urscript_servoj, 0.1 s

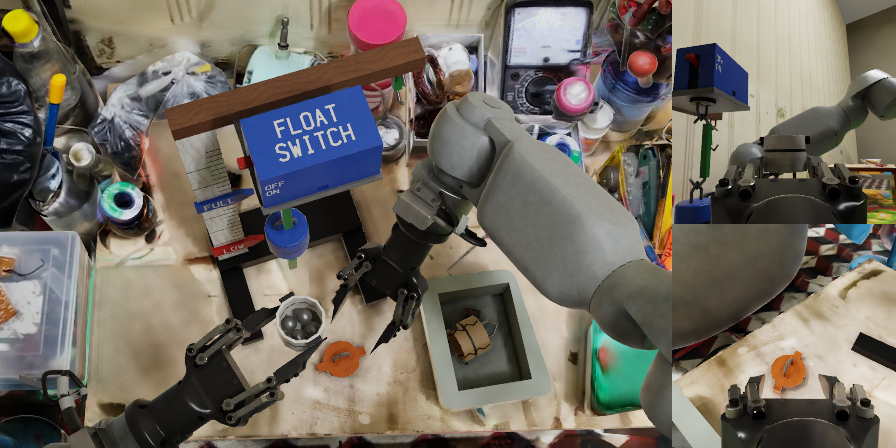R joints -8 69 -44 45 5 34 -84, 398 -65 52, -50 44 -74, 66 75 1, 61. L joints 76 -58 -5 -96 -29 -36 37, 347 -8 289, 48 -84 26, -87 -50 0, 46. Camera 121 -30 1148, 36 -2 -93, -4 -100 0
servoj([-0.1411, 1.2073, -0.7701, 0.7910, 0.0924, 0.5871, -1.4598]) # right
rq_move(95) # right
servoj([1.3333, -1.0142, -0.0850, -1.6732, -0.5127, -0.6220, 0.6439]) # left
rq_move(134) # left

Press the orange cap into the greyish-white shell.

servoj([-0.1306, 1.2046, -0.7921, 0.7905, 0.1007, 0.5863, -1.4553]) # right
rq_move(94) # right
rq_move(253) # left
